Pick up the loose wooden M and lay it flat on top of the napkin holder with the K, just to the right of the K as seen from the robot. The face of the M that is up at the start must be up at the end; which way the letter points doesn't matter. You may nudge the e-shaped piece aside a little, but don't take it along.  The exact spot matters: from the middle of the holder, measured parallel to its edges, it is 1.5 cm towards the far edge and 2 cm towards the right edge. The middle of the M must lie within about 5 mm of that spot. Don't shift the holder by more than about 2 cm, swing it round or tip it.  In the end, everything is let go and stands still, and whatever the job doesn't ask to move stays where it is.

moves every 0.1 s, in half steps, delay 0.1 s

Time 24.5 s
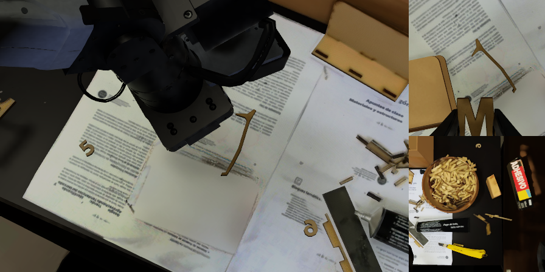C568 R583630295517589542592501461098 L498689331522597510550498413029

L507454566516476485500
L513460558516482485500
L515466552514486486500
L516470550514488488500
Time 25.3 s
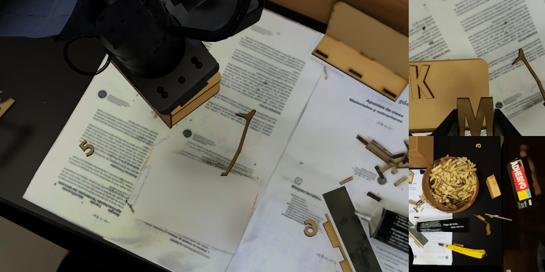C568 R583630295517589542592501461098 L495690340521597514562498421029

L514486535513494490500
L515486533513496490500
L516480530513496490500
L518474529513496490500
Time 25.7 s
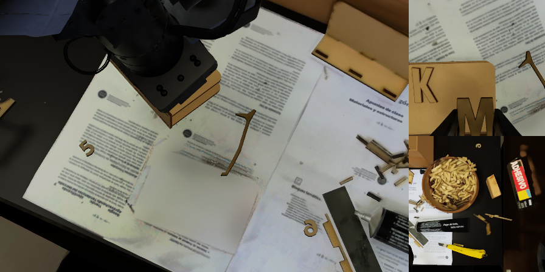C568 R583630295517589542592501461098 L494691341521597514563498422029

L518472529513496490500
L516472530513496490500
L516470530513496490500
L516470530513496490500
L516470530513496490500
L516472530513496490500
L516470530513496490500
L517472526513498490500
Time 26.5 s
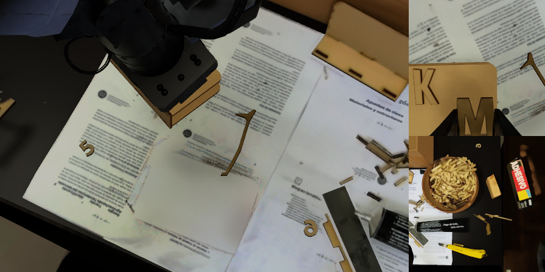C568 R583630295517589542592501461098 L494692342521597515563498422029

L518472523511498491500
L518472523511498489500
L517472521511498489500
L517472521511498491500
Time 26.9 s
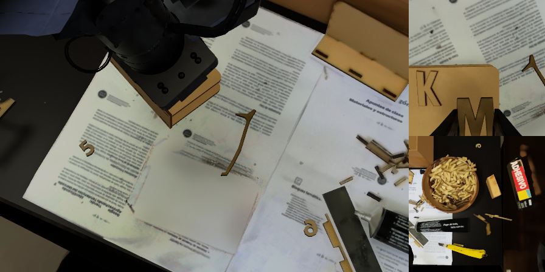C568 R583630295517589542592501461098 L495691342521596516563499423029

L515474520510498492500
L515474520510498492500
L515474520510498492500
L515474520510498492500
L515474520510498492500
L515474520510498492500
L516474517510498492500
L515474516507498491500
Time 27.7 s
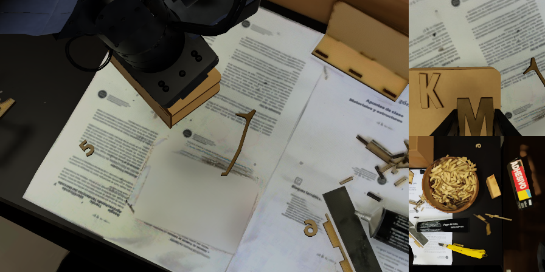C568 R583630295517589542592501461098 L495691343522596517564500423029

L513478512506500493500
L509482507504500494500
L509482505504500494500
L507484506504500494500
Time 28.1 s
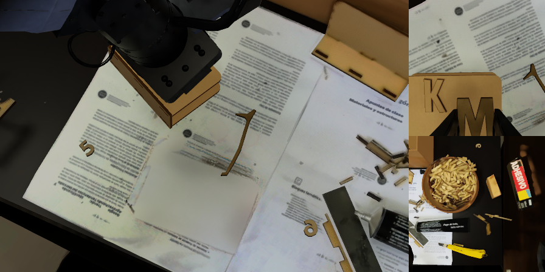C568 R583630295517589542592501461098 L496690344523595519564500423029

L507484506504500494500
L507484506504500494500
L506484504
L506484504
L505484502
L505484502
L503484503
L503484503
L505484502
L505484502
L505484502
L505496507
L506504509
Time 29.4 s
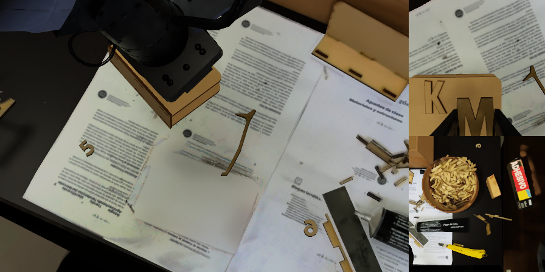C568 R583630295517589542592501461098 L496690345524595519564500423029

L503508507
L500516504
L496524502
L496526502
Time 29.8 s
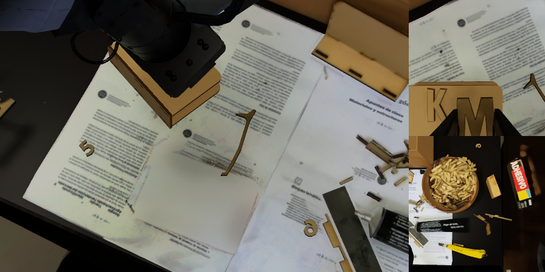C568 R583630295517589542592501461098 L497690346526594521565499424029

L496528502
L496530500
L493534499498502505500
L492530497496502506500
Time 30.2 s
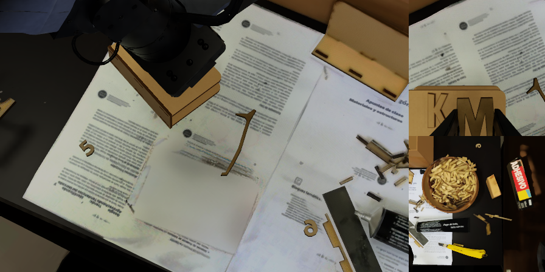C568 R583630295517589542592501461098 L497691347527594522565499424029

L494524496498502505500
L494520496
L494518496
L493520494
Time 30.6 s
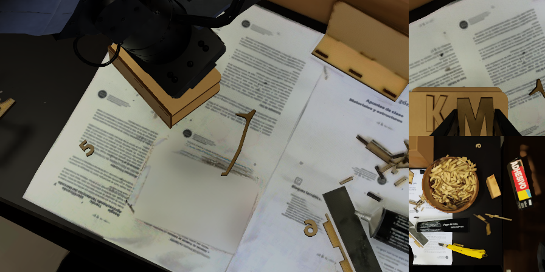C568 R583630295517589542592501461098 L497692347527594522565499424029

L493520494498502505500
L493518494498502505500
L494514496
L494514496
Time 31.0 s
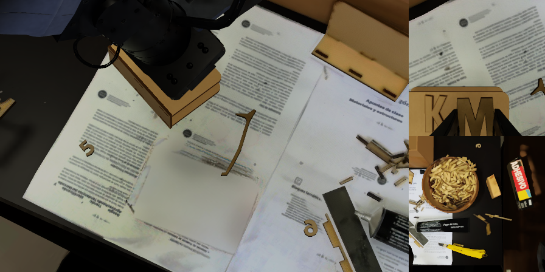C568 R583630295517589542592501461098 L497693347526594522565499424029

L494514496
L494514496
L494514496
L494514496
L496512495
L497506497
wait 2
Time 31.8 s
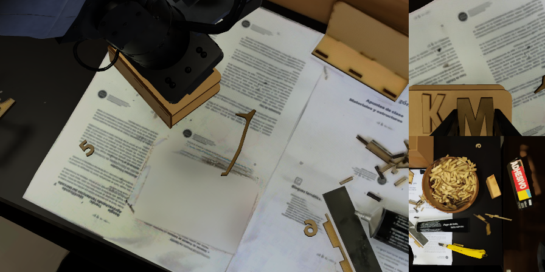C568 R583630295517589542592501461098 L497695347525595521564500424029

hold
L500500500500500500514
L500500500500500500512
L499500498500500500508
hold
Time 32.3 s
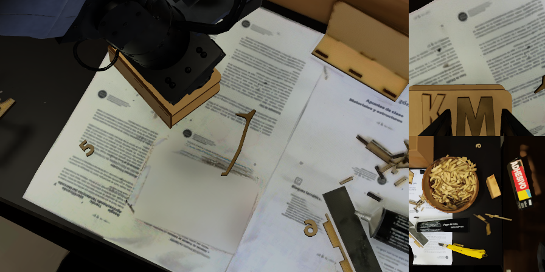C568 R583630295517589542592501461098 L497695347525595521564500423041

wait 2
L508460503506500489500
L511422506513500478500
L502388499517500474517
L491366493518500471517
L481398486512500482540
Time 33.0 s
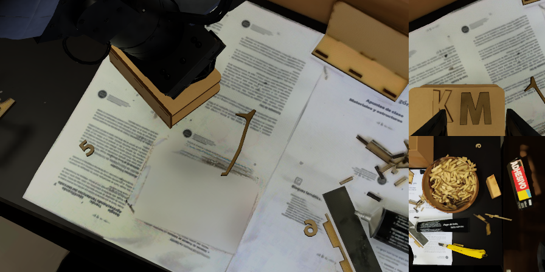C568 R583630295517589542592501461098 L497685347532591526564499423053

L475444480502500495540
L473482481497500503526
L475490482495500504506
L479484485
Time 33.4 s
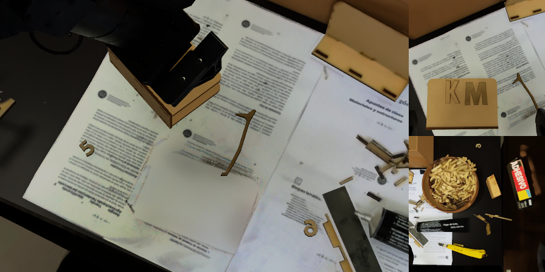C568 R583630295517589542592501461098 L494676345536589529564498423097

L481478486
L481476486
L485478489499502498500
L490482491
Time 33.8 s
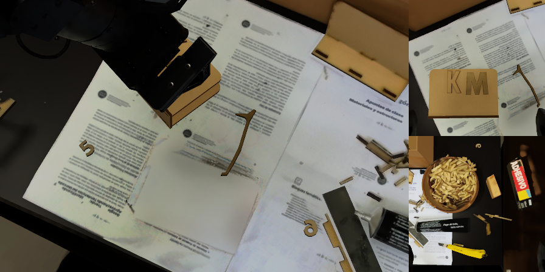C568 R583630295517589542592501461098 L492675343536589528564499423098

L493486494
L498484494
L498484496
L499484498
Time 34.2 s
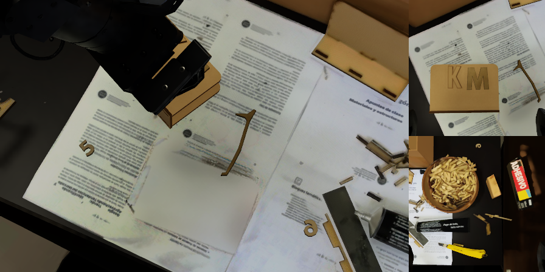C568 R583630295517589542592501461098 L491675343535590528564499423098

L501484497
L501484497
L501484497
L499484498
L501484497
L499484498
L499486498
L499486498
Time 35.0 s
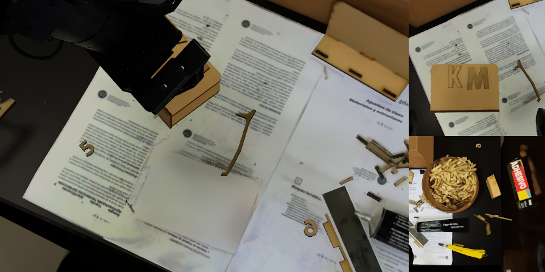C568 R583630295517589542592501461098 L491675343535590528564499423098

L500486500
L500486500
L502488499
L502490499
L502490499
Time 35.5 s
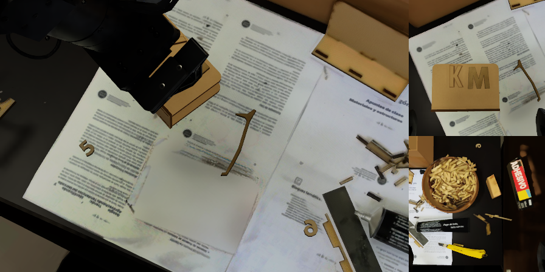C568 R583630295517589542592501461098 L490674343535589528564499423098

L502490499
L502490499
L502490499
L504490498
L504492498
L504496500
L504496500
